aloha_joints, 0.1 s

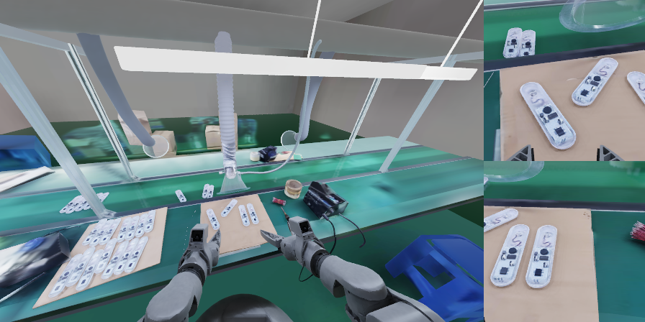R joints -94 -11 -6 -160 0 -60 7, 403 -127 106, 79 25 -57, 30 -95 0, 119. L joints 101 1 22 -159 9 53 14, 382 142 105, 82 0 -57, 0 -100 0, 46. Base. Camera 44 25 640, 87 -1 -49, 0 -100 1
[1.769, 0.013, 0.388, -2.783, 0.162, 0.924, 0.249, 0.38, -1.634, -0.195, -0.096, -2.798, 0.004, -1.044, 0.120, 0.99, 0.000, 0.000, 0.000]

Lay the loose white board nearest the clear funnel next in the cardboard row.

[1.769, 0.013, 0.388, -2.782, 0.162, 0.924, 0.249, 0.38, -1.634, -0.195, -0.096, -2.797, 0.005, -1.043, 0.120, 1.00, 0.009, -0.004, 0.000]
